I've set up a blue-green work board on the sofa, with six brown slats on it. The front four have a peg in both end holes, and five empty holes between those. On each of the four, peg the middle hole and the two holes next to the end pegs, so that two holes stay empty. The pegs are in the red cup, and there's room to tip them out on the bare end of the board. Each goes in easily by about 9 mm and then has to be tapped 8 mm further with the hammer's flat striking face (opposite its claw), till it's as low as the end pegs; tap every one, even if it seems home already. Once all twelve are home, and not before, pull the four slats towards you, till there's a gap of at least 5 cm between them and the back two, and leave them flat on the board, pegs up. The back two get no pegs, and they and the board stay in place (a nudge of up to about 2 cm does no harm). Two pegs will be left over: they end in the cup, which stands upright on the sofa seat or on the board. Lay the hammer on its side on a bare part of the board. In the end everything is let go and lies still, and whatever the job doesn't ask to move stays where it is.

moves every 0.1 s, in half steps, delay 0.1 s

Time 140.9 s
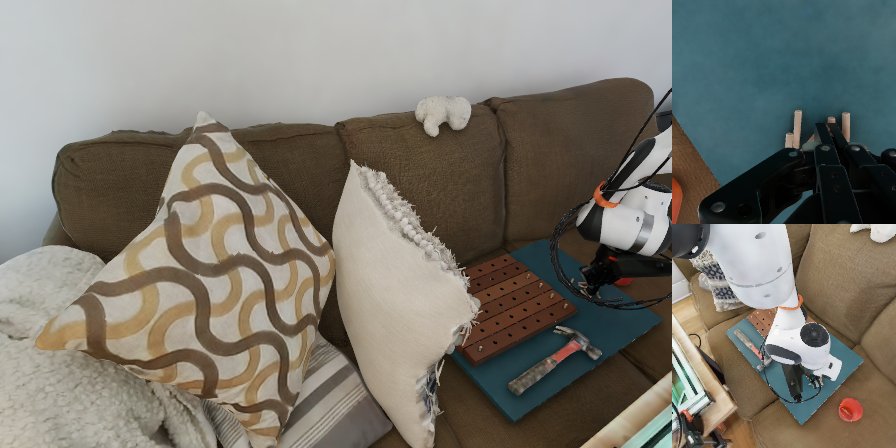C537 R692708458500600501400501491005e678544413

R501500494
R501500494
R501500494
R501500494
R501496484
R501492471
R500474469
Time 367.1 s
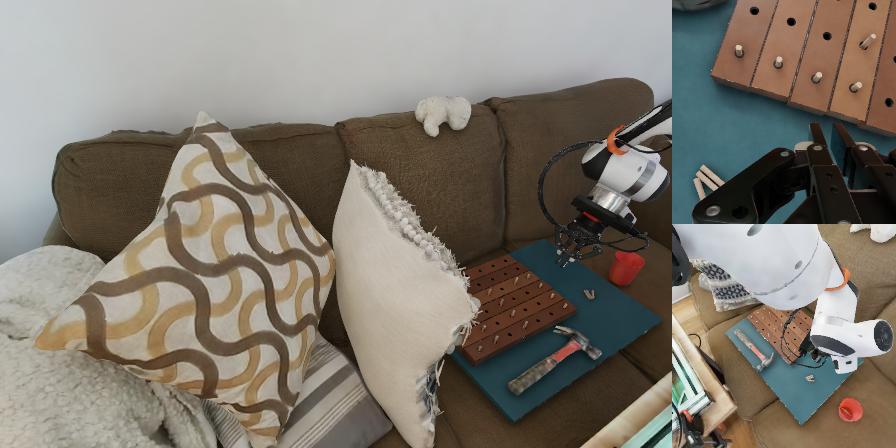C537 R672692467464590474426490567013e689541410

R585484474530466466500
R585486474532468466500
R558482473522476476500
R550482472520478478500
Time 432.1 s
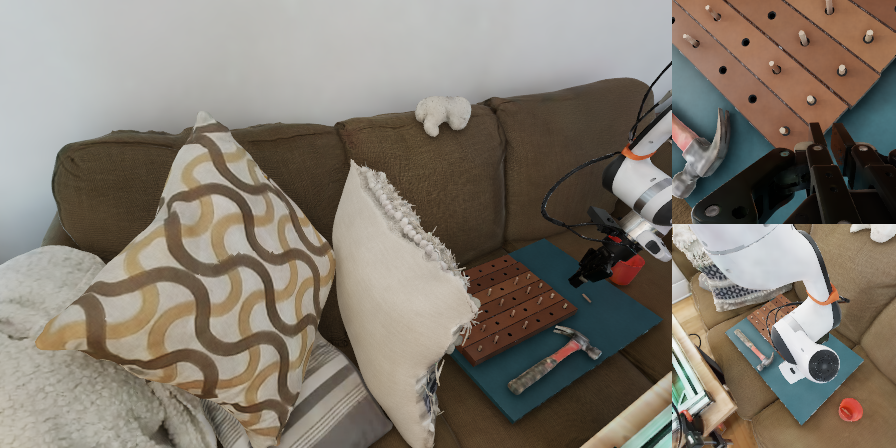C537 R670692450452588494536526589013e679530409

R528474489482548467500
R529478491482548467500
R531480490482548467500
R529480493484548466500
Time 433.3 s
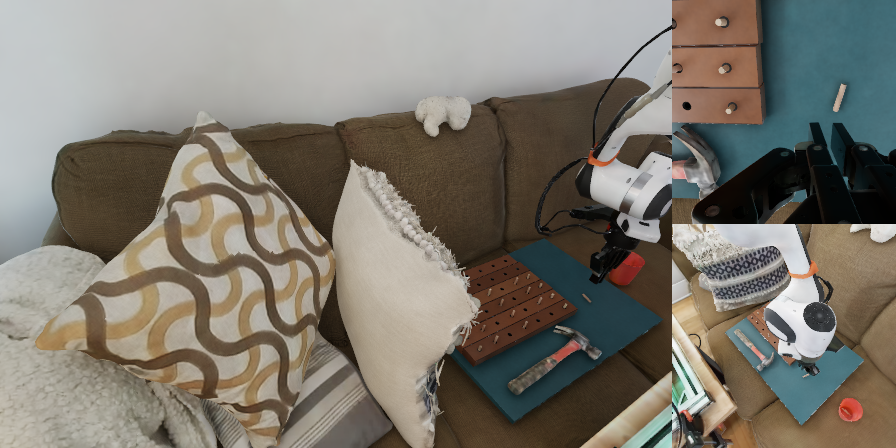C537 R685690451494599490591510540013e653529407

R522500498488528480500
R520498500488528480500
R516498501489524484500
R509498502492516489500
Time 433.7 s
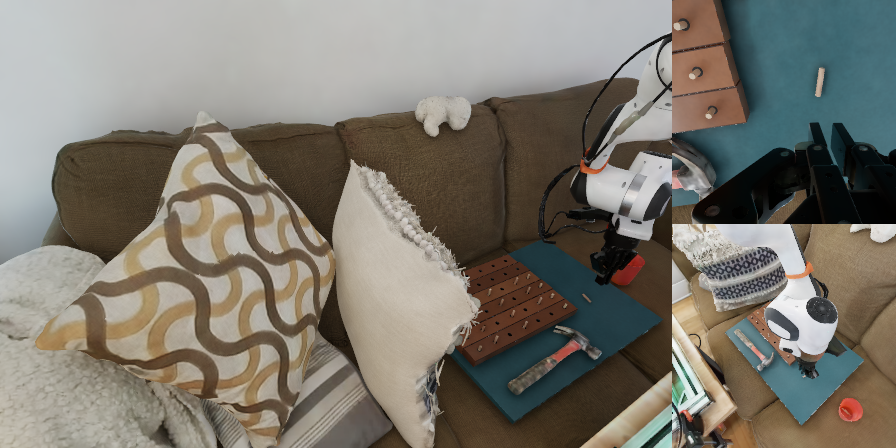C537 R689690450502599486596502527013e647532407

R502498502493508495500
R500498500493506497500
R498496500496504499500
R498494500
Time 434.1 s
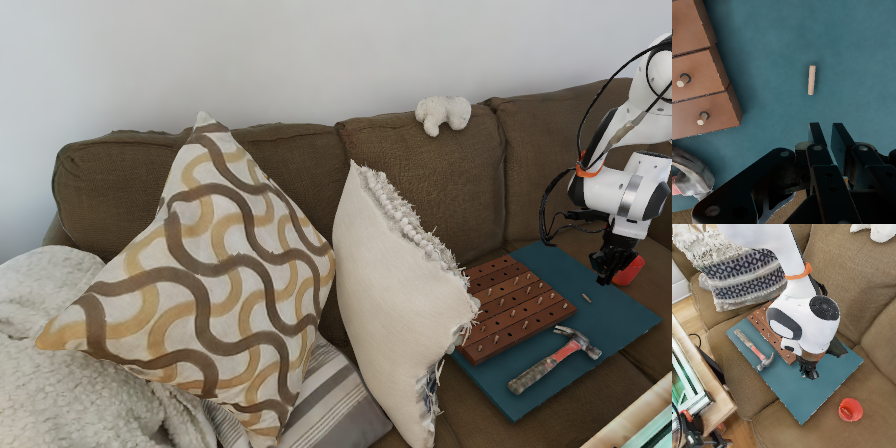C537 R690691451504599485597500524013e645534407

R496494501
R496494501
R496496501
R498498498
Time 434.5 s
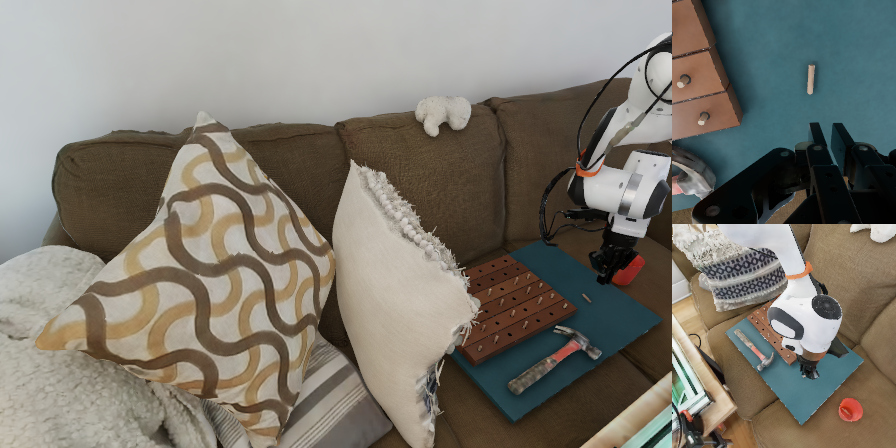C537 R689690451504599484597500524013e644534407

hold
hold
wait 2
R499518504483500497505
R496536509466498492505
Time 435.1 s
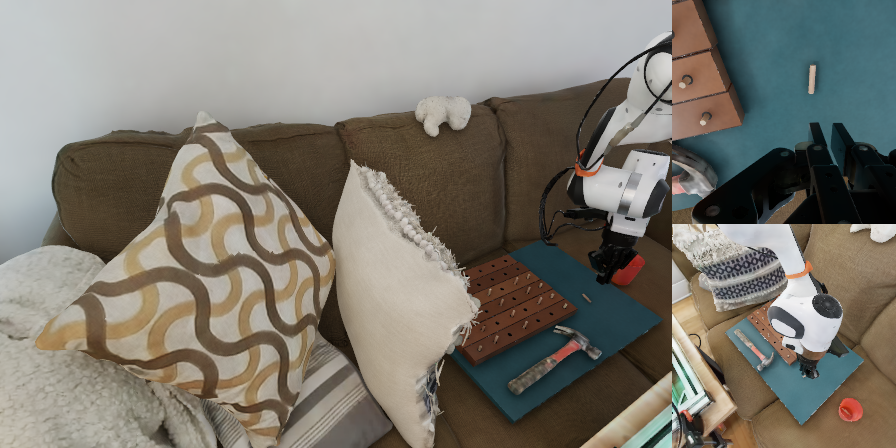C537 R689691450504598478597501523017e643537407

R498554521457498488500
R497568529452496484500
R500576531454496484500
R504576530459496485500
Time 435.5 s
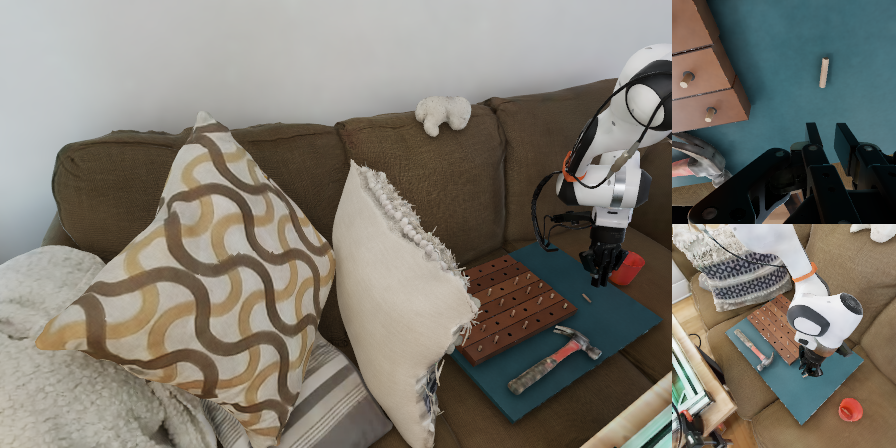C537 R687696451510589455597501524018e642550409

R505570529465496488500
R505560528477498494500
R507548525487498498500
R504536522
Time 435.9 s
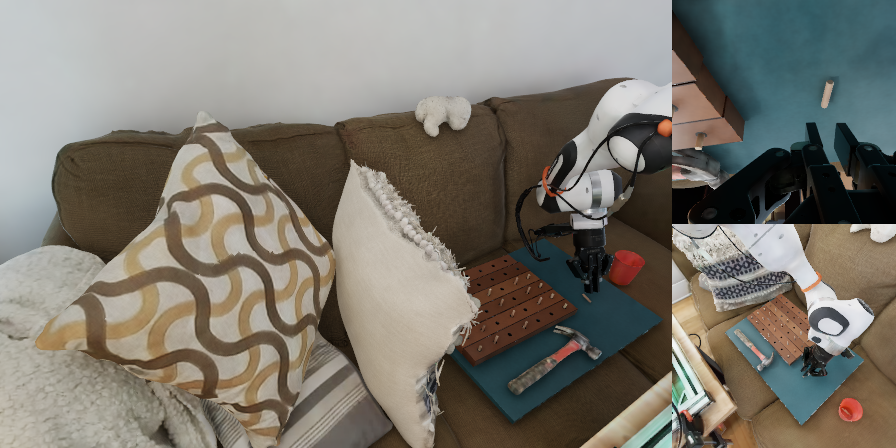C537 R688703453516582444597498525018e644563411

R501526518
R497520515
R494516513501502506500
R494514511501502506500
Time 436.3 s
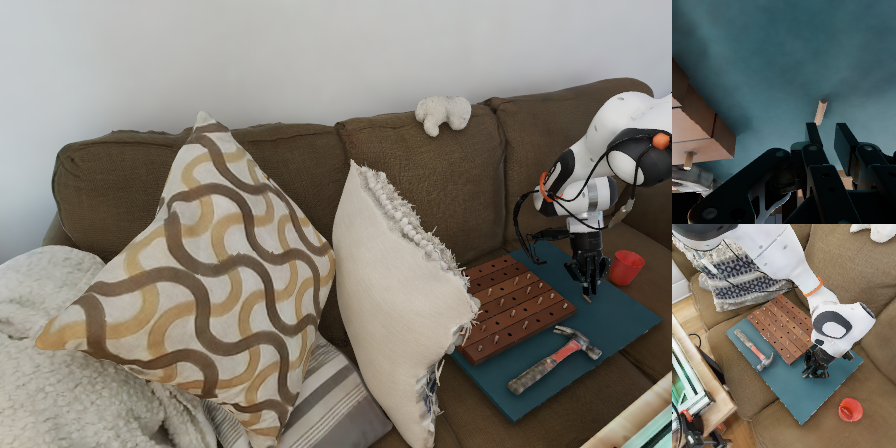C537 R689705453517581444597498526018e646567411

R494514509501502506500
R493514507501502506500
R493514507501502506500
R493516507501502506500
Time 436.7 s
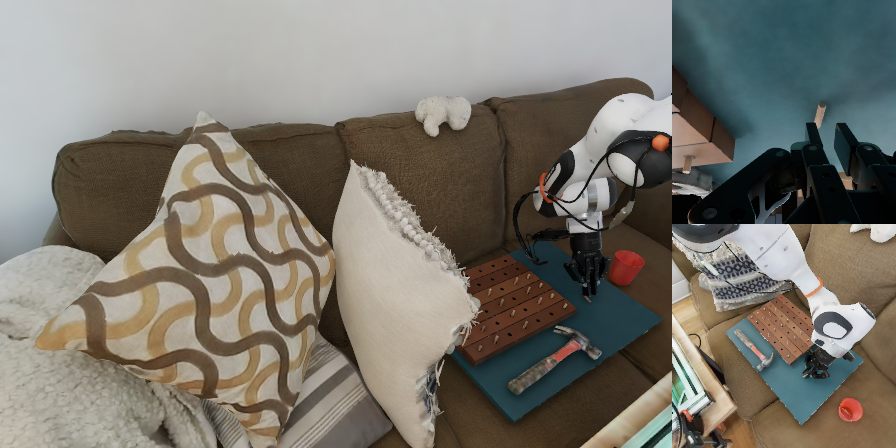C537 R689706454517581444597498526018e646568411

R493516507501502506500
R491518508501502508500
R491518508501502508500
R491518508501502508500
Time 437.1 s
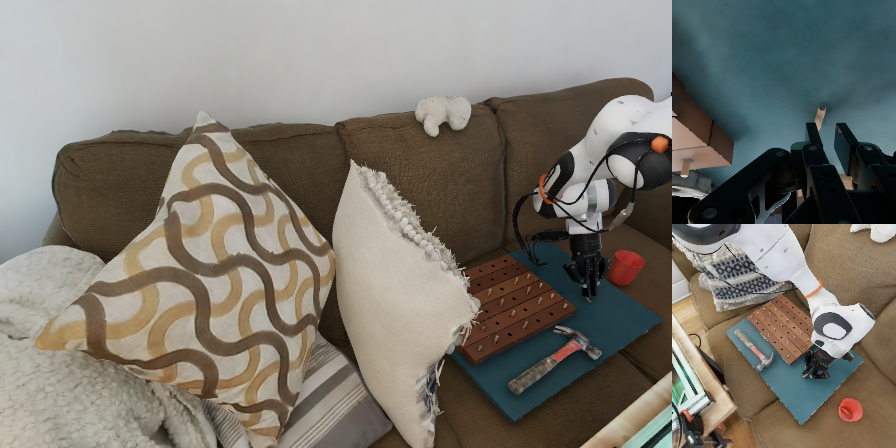C537 R689706453517581444597498526018e646569411

R489520508501502508500
R489518508501502508500
R489518508501502508500
R487516508501502508500
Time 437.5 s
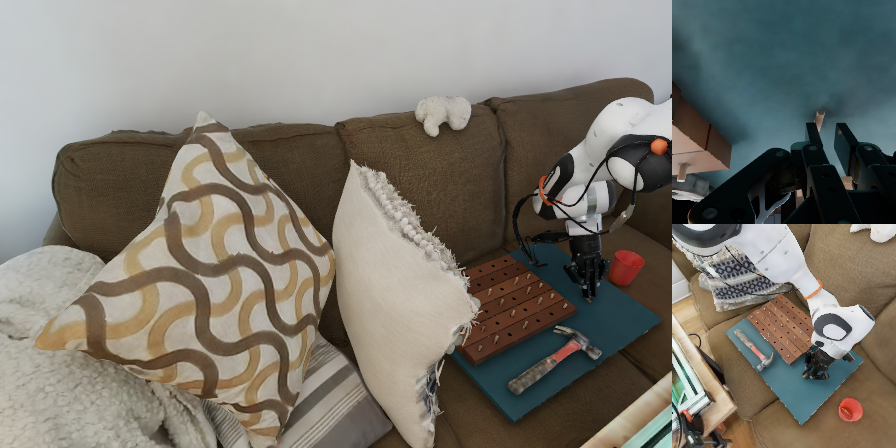C537 R690707454517581444596497526018e646570411

R487514508501502508500
R487512508501502508500
R487512508501502508500
R489510506501502508500
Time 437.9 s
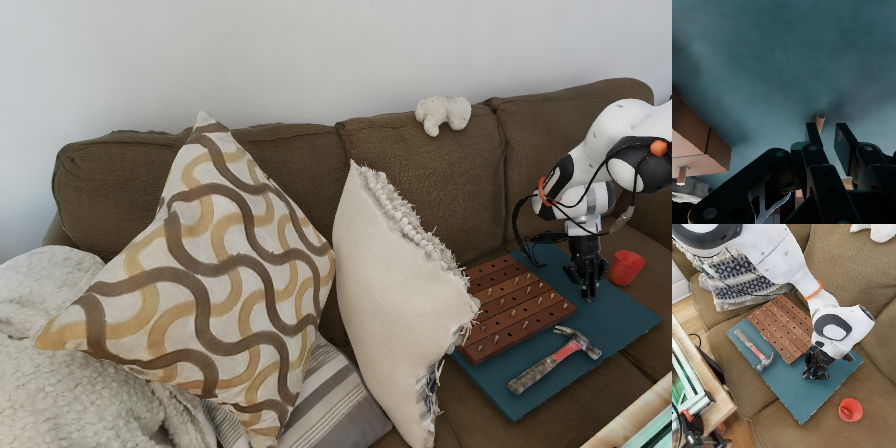C537 R689708454516581444597499526018e647570411

R493508503501502506500
R494506501
R496504501
R496504501
